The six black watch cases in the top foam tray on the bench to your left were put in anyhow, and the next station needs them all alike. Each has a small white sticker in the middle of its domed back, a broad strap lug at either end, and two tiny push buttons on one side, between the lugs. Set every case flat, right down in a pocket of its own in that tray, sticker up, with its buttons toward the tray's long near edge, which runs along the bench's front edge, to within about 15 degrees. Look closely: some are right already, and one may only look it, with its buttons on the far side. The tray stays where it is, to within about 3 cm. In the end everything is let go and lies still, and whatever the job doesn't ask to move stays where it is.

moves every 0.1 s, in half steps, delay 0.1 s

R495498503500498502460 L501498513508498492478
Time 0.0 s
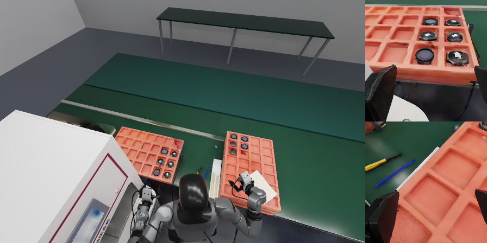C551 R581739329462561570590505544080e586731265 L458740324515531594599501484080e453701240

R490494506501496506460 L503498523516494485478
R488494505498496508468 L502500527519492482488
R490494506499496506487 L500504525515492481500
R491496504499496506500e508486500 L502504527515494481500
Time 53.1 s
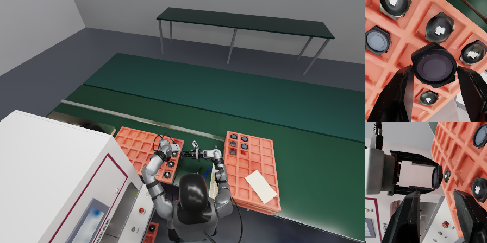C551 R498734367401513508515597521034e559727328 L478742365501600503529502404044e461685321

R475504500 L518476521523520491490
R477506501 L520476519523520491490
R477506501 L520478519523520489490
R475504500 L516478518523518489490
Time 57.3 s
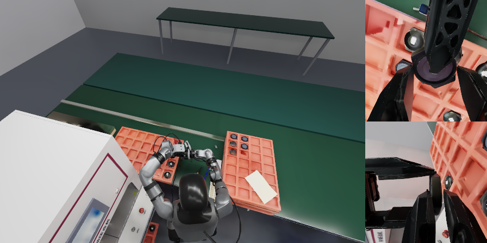C551 R486736368401515508516596522012e552725330 L487737369513597520513518403048e459684319

L500500500500500500520
hold
hold
hold
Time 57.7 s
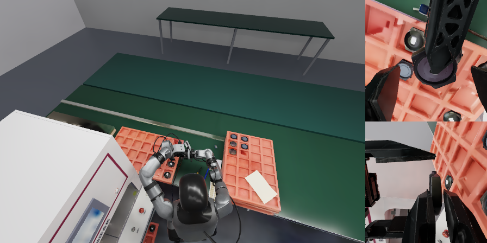C551 R486736368401515508516596522012e552726330 L487737369513597520513518403073e459684319

hold
R500500500544494496490 L499492498500504500500
R500500500588488492490 L497482495500510500500
R500506498620484487490 L495476495500516500500
R499508498627482485490 L493474496501518502500
R499504498631482486490 L491478496501520502500
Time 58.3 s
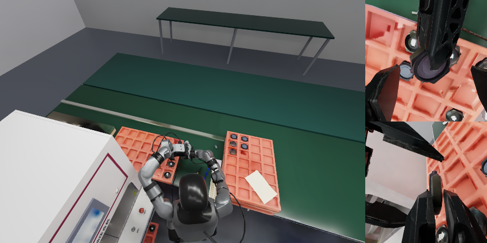C551 R487736369401514509516567572012e556728328 L488733368516597519505518402073e458683318

R499504498628482487490 L491478496502524500500
R499504498589488490490 L493488496502518500500
R500504500589488490490 L494492499504520501500
R504504501603488490490 L497494497504524501500
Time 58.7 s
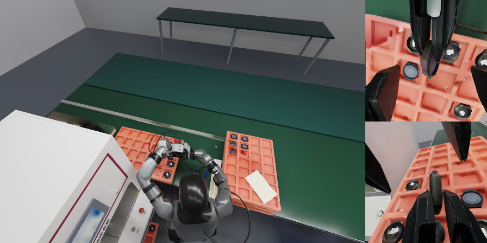C551 R486736369401514508511517598012e558729327 L487731367519597518495519402073e456683317

R505506503624486488490e492516492 L498502500504528501500
R506508501629484485490e484510496 L500510502502530500500
R506508501612486488490 L500520502500524500500
R506510501591488489490 L500520502500518500500
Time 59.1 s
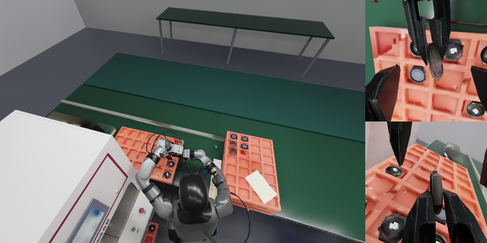C551 R486735369401514509499443582012e556730327 L487731367522596517477522405073e455684317

R504506499574490491490 L500518500500514500500
R503508497562492492490 L500518500500510500500
R503512497555492493490 L500518500500508500500
R504512499551494494490 L498518501498506500500
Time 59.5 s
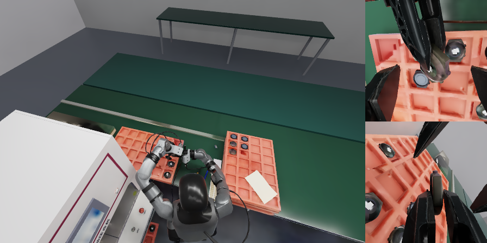C551 R486735370401514509494417556012e554728328 L488732367523596517471523407073e455685317

R503514497549494493490 L498516501498506500500
R503514497549494493490 L500516502499506498500
R504510499549494491490 L502518499500508500500
R506512499533496491490 L500516498
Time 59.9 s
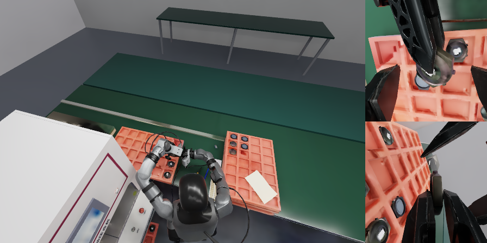C551 R486734370401513510490404528012e553725330 L488734368524596516468524408073e454687318

R504512499532496493490 L500514498498504500500
R502506500540494495490 L500518498496504499500
R504508501549492493490 L500518500498506500500
R506510501549494493490 L502518500498506500500
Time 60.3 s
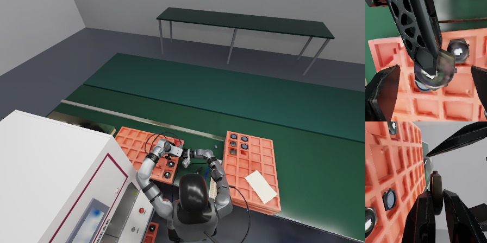C551 R486734369401513509487401501012e554722331 L488736368525596516465524410073e454688318

R506510501549494493490 L502516500498506500500
R503506503534496496490 L500514498
R503510503517500496490 L500510498
R503504505506502499490 L500510498
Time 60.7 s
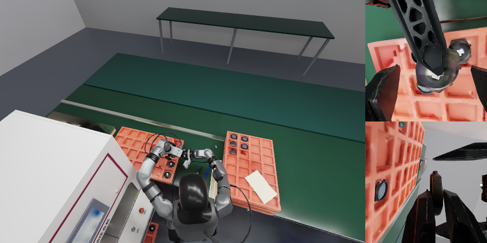C551 R486735369401514508484403479012e556721332 L488736368525595515462524411073e454688319

R503502505 L499510498
R506504508 L499508498
R506504508 L500506498
R505504505
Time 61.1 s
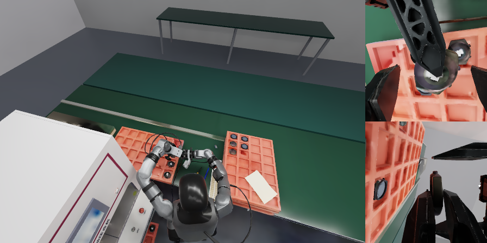C551 R486735369401514509485404478012e556721332 L488737368525596515462524411073e454689319

R501502502
hold
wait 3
L500498502502500500493
L496496507502502500493
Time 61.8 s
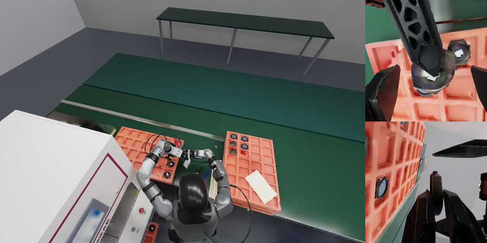C551 R486735369401514509484404478012e556721332 L488738368525596514462524410072e454689319

L497498505500502500486
L497498503500502500489
L498498500500500500494
hold
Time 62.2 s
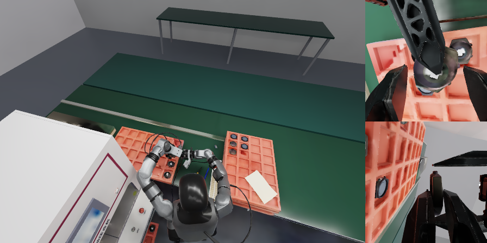C551 R486735369401514509484404478012e556721332 L488738369526596515461524411056e455689319

hold
hold
L498498501500500500476
L500498502500500500476
L500498502500500500488
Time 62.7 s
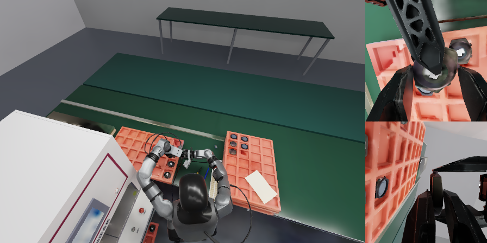C551 R486735369401514509484404478012e556721332 L488738369525596515461524411045e455689319

L500500500500500500489
L500500500500500500489
L500500500500500500489
R500500498499500498522
R500500498499500498522
R500498500500500500517
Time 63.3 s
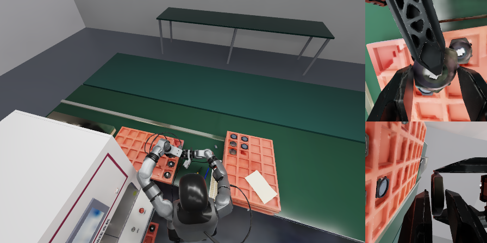C551 R486736369402515509483404478031e556721332 L488737369525596514461524411044e455689319

R501496502
R501496502
hold
hold
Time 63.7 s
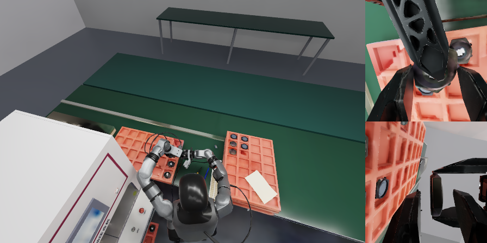C551 R486735369401514509484404478033e556721331 L488737369525596514461524411044e455689319

R512498501 L489500502
R523496499 L479502501
R530496495 L473504502
R529494490 L471506501
R527494492 L471512499496492501490
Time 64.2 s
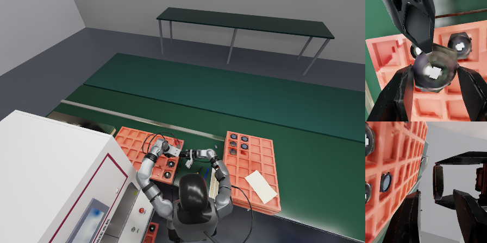C551 R491735369402515510483404478033e560721331 L484737370526595515462524411044e454690319

R524492493 L470518497491484504490
R524494493 L468522495486476505490
R517494496 L475518494489482504490
R515494495 L479520495489484502490
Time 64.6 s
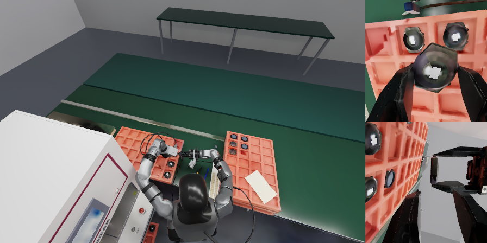C551 R496735369402516510482404478033e563721330 L479739370522597514470520407044e453690318

R519492496 L479524495487482501490
R526494496 L475528494487478503490
R517494496 L483520494489484502490
R515494495 L483522494491486502490
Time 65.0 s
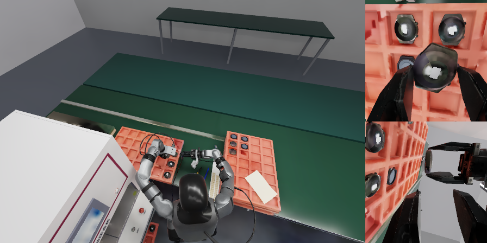C551 R499734368402516510482404478033e566720329 L475743369519598511480515403044e453691319

R519494496 L481526493489484502490
R526494496 L479530495489482502490
R517494496 L484522496491486502490
R517494496 L486522497493488503490
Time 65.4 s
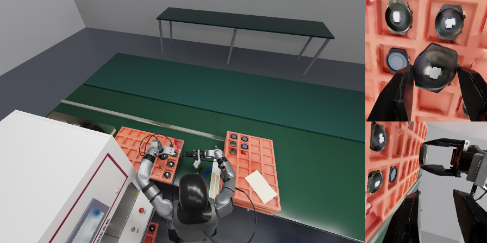C551 R503734368402515510483404478033e568720329 L472746369517598508487510401044e453693319

R519494496 L486524497493488503490
R521494497 L484528496491486502490
R519496496 L484526496491488502490
R517498496 L486524497493488503490
